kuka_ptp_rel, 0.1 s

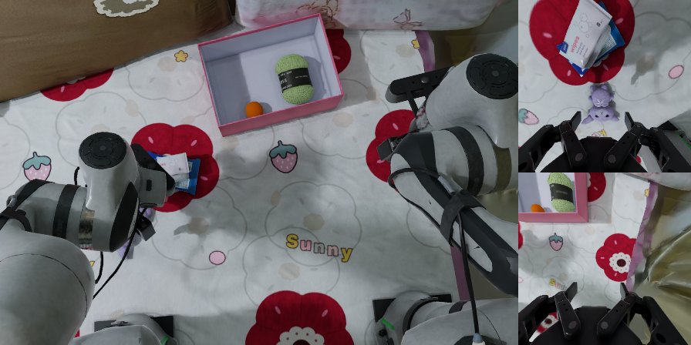R joints 9 -31 -6 -161 -4 129 -4, 343 -285 199, 0 0 -100, 18 -98 0, 89. L joints 11 -18 -20 -170 3 143 39, 272 297 69, -15 14 -98, -76 -66 2, 89. Camera 113 26 1111, 22 -2 -97, -7 -100 0

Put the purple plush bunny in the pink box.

R: GRIP(89.3)
L: PTP_REL {A1 0.66, A2 2.18, A3 0.11, A4 0.11, A5 2.40, A6 1.80, A7 -1.77}
L: GRIP(89.6)
